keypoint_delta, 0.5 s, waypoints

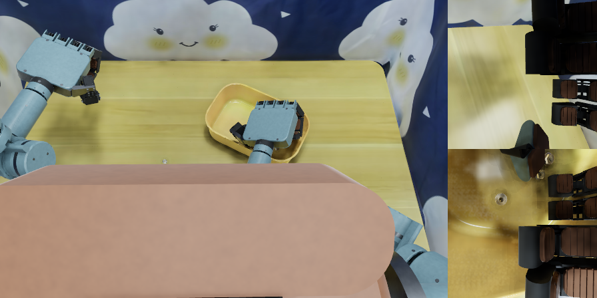R 138 834 465, 32 95 -3, -62 19 -76, 19, tips -71 -79 102, -72 -106 108, -50 -118 108, -14 -82 62, 5 -92 52. L -292 679 497, -15 99 2, -10 -4 99, 21, tips -72 82 101, -70 109 105, -48 122 106, -12 82 60, 8 91 52. Camera 846, 1 90 44, 100 -1 0

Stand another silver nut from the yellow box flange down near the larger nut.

R501504500497501495504499504t500498498i501504498m502504498r500500500 L500500500499500505500500496t500500500i500500500m500500500r500500501l500500500
